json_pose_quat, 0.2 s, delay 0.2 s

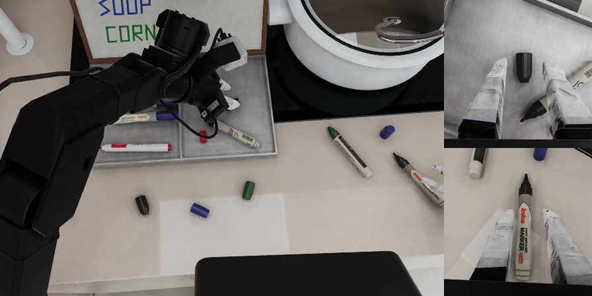R 271 -334 50, 68 48 -55, 58 -81 1, 30. L 436 14 59, 25 -60 -76, -92 -39 1, 35. Camera 99 39 684, 35 -1 -94, -3 -100 0
{"right": {"position": [0.271, -0.334, 0.050], "rotation": [0.143, -0.837, -0.271, -0.453], "gripper": 0.030}, "left": {"position": [0.436, 0.014, 0.059], "rotation": [0.195, 0.783, -0.515, 0.290], "gripper": 0.035}}

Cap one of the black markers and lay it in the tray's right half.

{"right": {"position": [0.270, -0.334, 0.025], "rotation": [0.144, -0.837, -0.271, -0.452], "gripper": 0.031}, "left": {"position": [0.435, 0.013, 0.035], "rotation": [0.187, 0.787, -0.514, 0.286], "gripper": 0.036}}
